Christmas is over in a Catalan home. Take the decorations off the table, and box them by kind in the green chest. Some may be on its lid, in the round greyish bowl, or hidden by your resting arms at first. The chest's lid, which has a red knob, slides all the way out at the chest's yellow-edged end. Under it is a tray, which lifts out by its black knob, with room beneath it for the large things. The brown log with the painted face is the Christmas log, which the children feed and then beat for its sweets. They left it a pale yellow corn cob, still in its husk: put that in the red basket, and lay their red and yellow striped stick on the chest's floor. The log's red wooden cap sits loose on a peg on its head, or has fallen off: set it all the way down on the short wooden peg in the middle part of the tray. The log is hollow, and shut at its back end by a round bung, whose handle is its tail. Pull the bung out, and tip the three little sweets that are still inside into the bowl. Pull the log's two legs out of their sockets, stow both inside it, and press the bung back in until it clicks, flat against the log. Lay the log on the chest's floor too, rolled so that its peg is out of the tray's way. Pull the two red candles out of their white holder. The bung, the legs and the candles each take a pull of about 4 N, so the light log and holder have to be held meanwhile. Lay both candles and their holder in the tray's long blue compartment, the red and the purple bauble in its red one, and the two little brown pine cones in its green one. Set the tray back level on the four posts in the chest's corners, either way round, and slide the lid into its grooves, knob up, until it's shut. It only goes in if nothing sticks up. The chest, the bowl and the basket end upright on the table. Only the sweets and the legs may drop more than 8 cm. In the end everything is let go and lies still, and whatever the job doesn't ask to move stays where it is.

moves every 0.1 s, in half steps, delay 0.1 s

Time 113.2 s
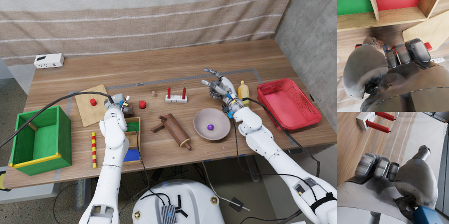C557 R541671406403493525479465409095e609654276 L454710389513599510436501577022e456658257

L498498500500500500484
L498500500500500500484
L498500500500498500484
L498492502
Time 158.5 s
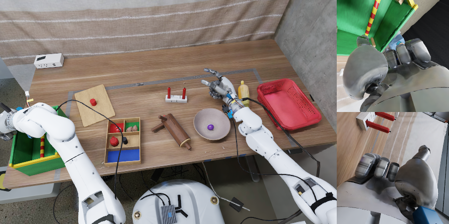C557 R541671406403493525479465409095e609654276 L364672342488599494401488493067e459654266

L499468506e502494513
hold
hold
hold
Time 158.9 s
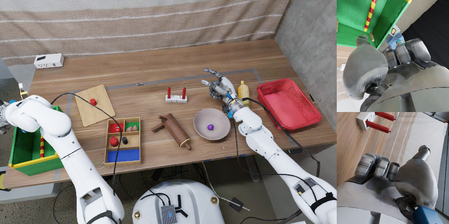C557 R541671406403493525479465409095e609654276 L365665343487599496401487493069e458653268

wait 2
R502496498503496494500
R505494495506492489500
R512486492512486478500
R514482490515482472500
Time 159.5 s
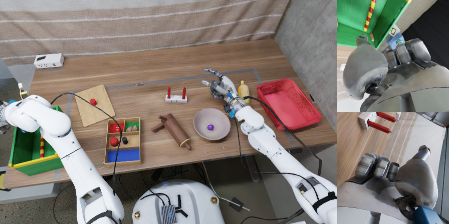C557 R541671405402498521481469407095e611653277 L364665343487599496401487493069e458653268

R518478491516480470500
R516478491516480468500
R518478491518480469500
R516476491518478471500
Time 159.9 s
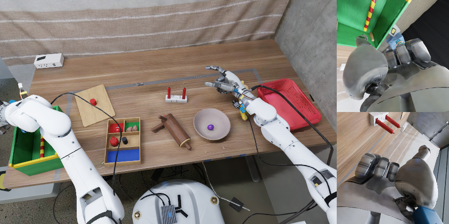C557 R544668403402518508489483402095e618647281 L364665343487599496401487493069e458653268

R520486493516480470500
R523490496516480470500
R525494497516480470500
R526496501518480469500
